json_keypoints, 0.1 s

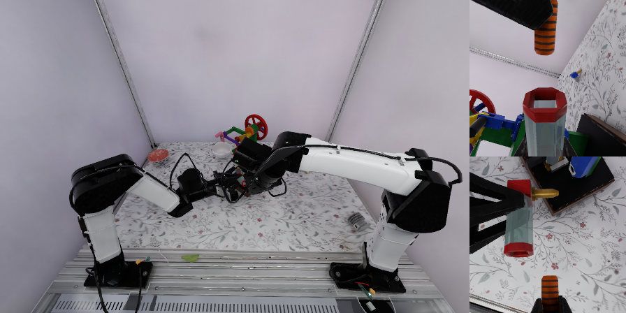R 208 -56 220, 45 12 -88, 34 -94 4, 12. L 276 3 179, 39 -92 0, -31 -13 -94, 24. Camera -176 4 666, 77 2 -64, 1 -100 -2
{"right": {"points": [153.2, -71.2, 325.4, 202.2, -41.2, 218.8, 213.1, -71.7, 220.2]}, "left": {"points": [228.9, 113.4, 179.7, 269.1, 0.1, 158.6, 282.7, 5.8, 200.1]}}

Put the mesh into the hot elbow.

{"right": {"points": [147.8, -63.0, 331.3, 194.4, -35.3, 223.8, 201.8, -53.9, 224.1]}, "left": {"points": [228.8, 113.4, 179.7, 272.5, 1.7, 169.7, 278.8, 4.2, 188.6]}}
